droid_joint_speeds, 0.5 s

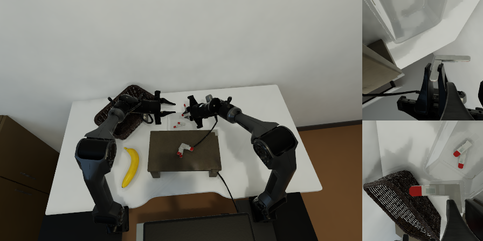R joints 27 105 -71 42 30 63, 401 -24 145, 37 51 -77, -81 -23 -54, 14. L joints -14 114 -80 -68 58 -45, 413 40 182, 21 -85 -49, 89 -4 45, 29. Camera -108 25 924, 52 -2 -85, -7 -100 -2

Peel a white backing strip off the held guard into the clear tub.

[-0.03, 0.06, -0.02, 0.01, -0.08, 0.28, 1.00, -0.08, 0.12, -0.07, -0.05, -0.05, 0.07, 0.70]
